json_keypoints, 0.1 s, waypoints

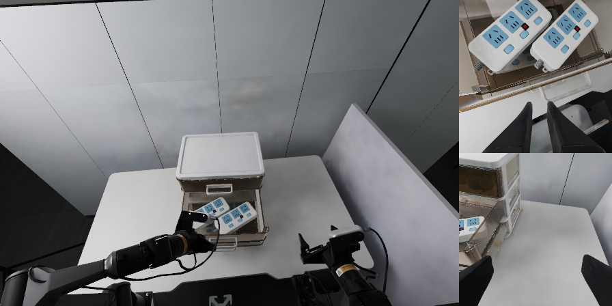R 108 -304 267, 88 5 -46, 11 -99 9, 100. L 146 61 217, 40 -34 -85, -34 -92 21, 16. Camera -118 -29 920, 67 -4 -74, -9 -100 -3
{"right": {"points": [1.7, -310.6, 322.4, 101.5, -245.0, 261.3, 114.3, -363.6, 272.3]}, "left": {"points": [98.7, 101.7, 319.1, 140.1, 44.8, 220.3, 152.2, 77.9, 212.9]}}

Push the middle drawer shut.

{"right": {"points": [1.7, -310.7, 322.5, 101.5, -245.2, 261.5, 114.3, -363.8, 272.6]}, "left": {"points": [91.5, 139.2, 286.7, 137.4, 88.7, 186.5, 148.5, 121.3, 181.2]}}
